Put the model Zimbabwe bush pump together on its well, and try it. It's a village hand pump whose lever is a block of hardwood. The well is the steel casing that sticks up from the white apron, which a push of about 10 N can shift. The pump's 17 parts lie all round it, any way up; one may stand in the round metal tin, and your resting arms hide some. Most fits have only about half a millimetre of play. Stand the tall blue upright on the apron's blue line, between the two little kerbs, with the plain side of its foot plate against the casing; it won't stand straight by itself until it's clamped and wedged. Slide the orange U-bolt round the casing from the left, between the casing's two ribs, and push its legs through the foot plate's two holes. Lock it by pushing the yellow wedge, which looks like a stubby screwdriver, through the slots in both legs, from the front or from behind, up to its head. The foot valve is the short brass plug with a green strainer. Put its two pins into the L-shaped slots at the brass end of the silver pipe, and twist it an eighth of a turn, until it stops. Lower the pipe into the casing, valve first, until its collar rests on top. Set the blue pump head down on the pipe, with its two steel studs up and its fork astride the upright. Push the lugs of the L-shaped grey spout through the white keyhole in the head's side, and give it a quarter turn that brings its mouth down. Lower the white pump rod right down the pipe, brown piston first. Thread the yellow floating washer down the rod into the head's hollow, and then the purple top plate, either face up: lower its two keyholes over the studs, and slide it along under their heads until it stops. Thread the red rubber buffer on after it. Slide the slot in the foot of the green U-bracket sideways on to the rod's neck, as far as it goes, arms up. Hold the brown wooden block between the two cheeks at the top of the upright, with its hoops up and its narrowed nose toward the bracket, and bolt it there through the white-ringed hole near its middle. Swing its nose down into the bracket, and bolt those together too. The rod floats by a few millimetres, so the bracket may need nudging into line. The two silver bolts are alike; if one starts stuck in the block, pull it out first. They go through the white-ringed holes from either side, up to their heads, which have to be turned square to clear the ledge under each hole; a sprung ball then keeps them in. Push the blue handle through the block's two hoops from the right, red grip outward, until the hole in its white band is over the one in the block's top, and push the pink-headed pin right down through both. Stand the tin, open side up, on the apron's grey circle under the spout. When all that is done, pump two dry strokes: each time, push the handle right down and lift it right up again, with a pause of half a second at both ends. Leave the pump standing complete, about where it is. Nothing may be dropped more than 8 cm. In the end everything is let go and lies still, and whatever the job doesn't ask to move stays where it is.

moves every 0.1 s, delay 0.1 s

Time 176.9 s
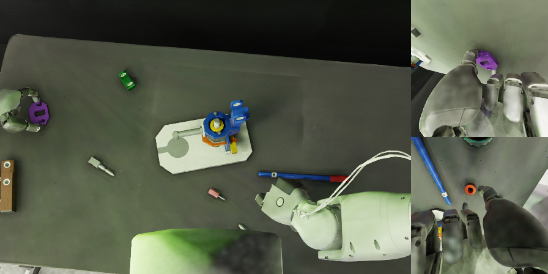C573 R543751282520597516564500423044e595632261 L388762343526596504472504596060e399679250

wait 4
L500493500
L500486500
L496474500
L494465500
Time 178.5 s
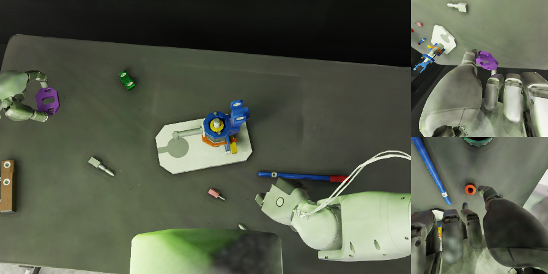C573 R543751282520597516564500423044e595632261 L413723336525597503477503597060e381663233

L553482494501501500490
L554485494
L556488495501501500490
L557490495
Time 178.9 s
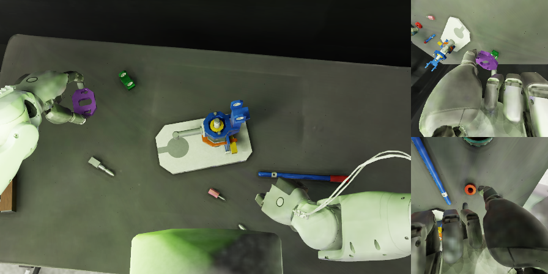C573 R543751282520597516564500423044e595632261 L433717333524597503478503597061e382663235

L554493495501501499490e510501520
L551494496501502499490e511500521
L544494497
L540497497
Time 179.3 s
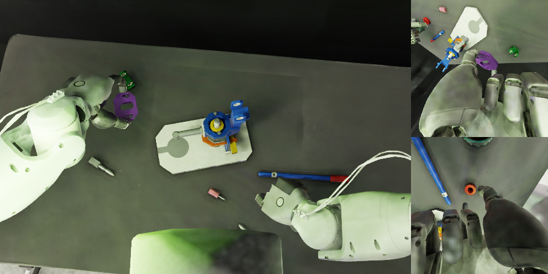C573 R543751282520597516564500423044e595632261 L456714329524597503480502598061e386662243

L539498498
L537494500e528420538
L539495499502499502490e541423538
L542495500502500502490e550436535
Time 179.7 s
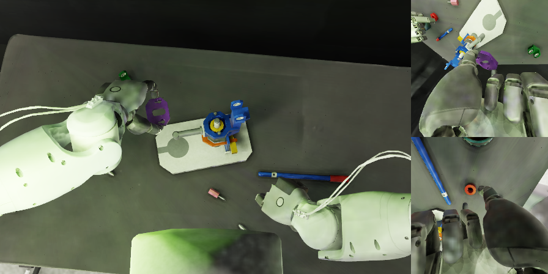C573 R543751282520597516564500423044e595632261 L475715326525597502480503598061e398643257

L547496499
L551500496
L544502497e550477519
L537502498e543484513
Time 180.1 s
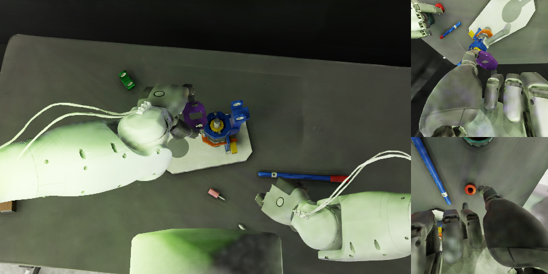C573 R543751282520597516564500423044e595632261 L493715324524597502481502598060e417627266

L525502498
L515501499
L507500500e512493501
L502499501e509492499
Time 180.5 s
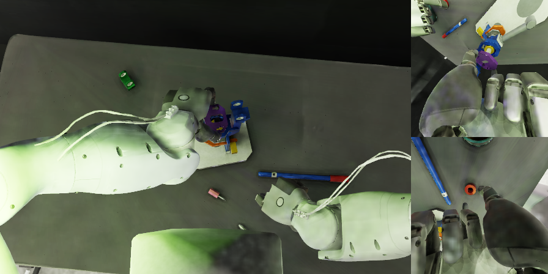C573 R543751282520597516564500423044e595632261 L502716323524597503481502598060e428624269

L501498502
L501498501
L501498501
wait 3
L500501500500501500490
L500503500
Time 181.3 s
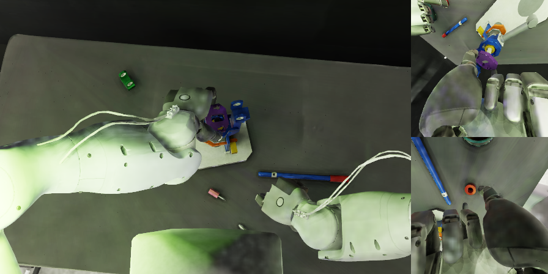C573 R543751282520597516564500423044e595632261 L503716323524597503481502598060e430622269

L499504501e512491499
L499504501e516488498
hold
L500502500
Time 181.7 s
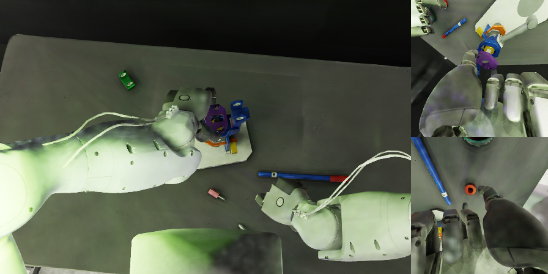C573 R543751282520597516564500423044e595632261 L502717324524597503482502598060e434619269

L500503500e513492499
L500503500e516490498
L501502500
L500503500
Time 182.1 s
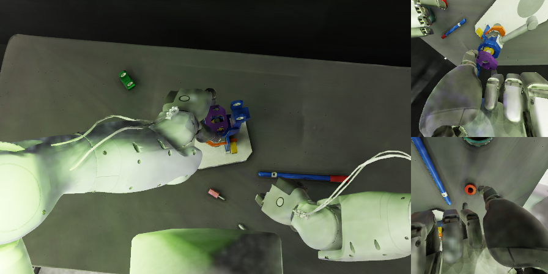C573 R543751282520597516564500423044e595632261 L502718324524597503482502598060e438617268

L500504500
L500504500e511496499
L500502500e512494498
L501501499500501500468
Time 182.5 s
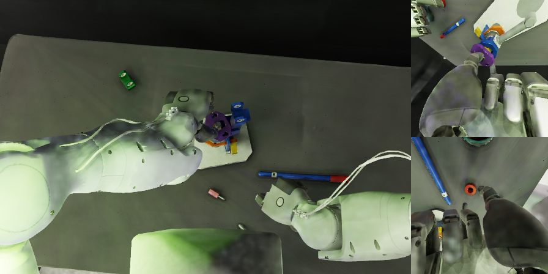C573 R543751282520597516564500423044e595632261 L502719324525597504481501598023e440617268

L501502497500501500488
L501501497
hold
hold
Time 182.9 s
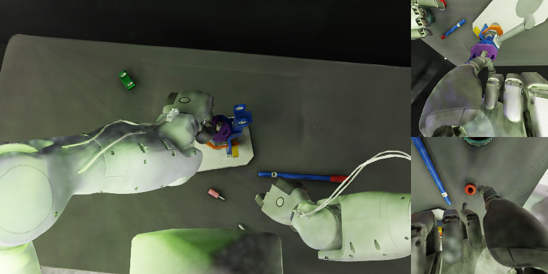C573 R543751282520597516564500423044e595632261 L502720324525597503482501598000e441616268

hold
hold
L500496499499496498514
L500492498499492496511
L500489497498487493527
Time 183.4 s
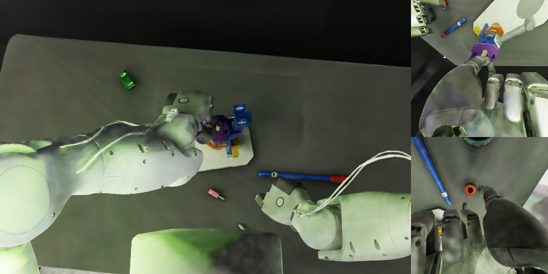C573 R543751282520597516564500423044e595632261 L502718323527596504476503597009e441615267

L500488495497483491521e501490495
L500492495498481491530e506491495
L501495495498482491523
L500501494497481491530
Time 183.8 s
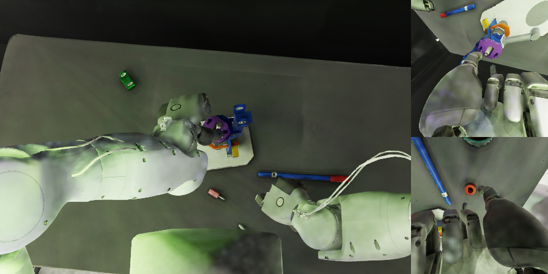C573 R543751282520597516564500423044e595632261 L502715321537593508455511588044e440613266

L499506494497480491522e504505503
L500512494497481491516e507507505
L501516495498483491508
L500513496498488493500
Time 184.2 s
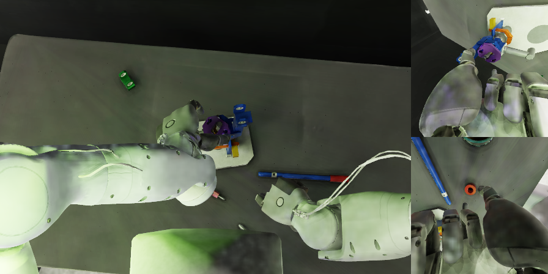C573 R543751282520597516564500423044e595632261 L502718319546587516433523571074e441616268

L500509498498493496500e506504503
L500504499499496498500e509498500
hold
hold
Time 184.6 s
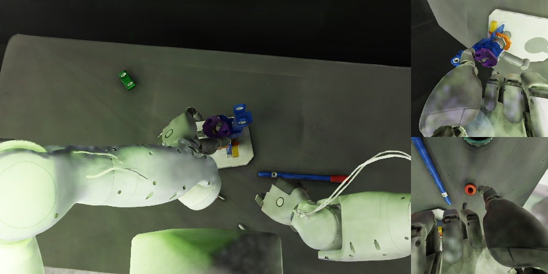C573 R543751282520597516564500423044e595632261 L502721318549585518428528563075e442620270

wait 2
L502504502501501499500
L504508503502501497500
L505509502501501497495
L505508502500501499495e509504502
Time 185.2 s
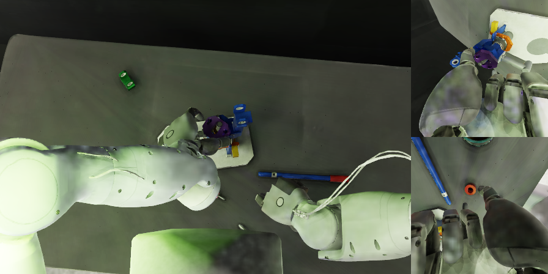C573 R543751282520597516564500423044e595632261 L503724318552584519429529564075e441622271

L503505501500500500460e509499501
L501501500500500500460
L500500500500500500460
L500500500500500500460
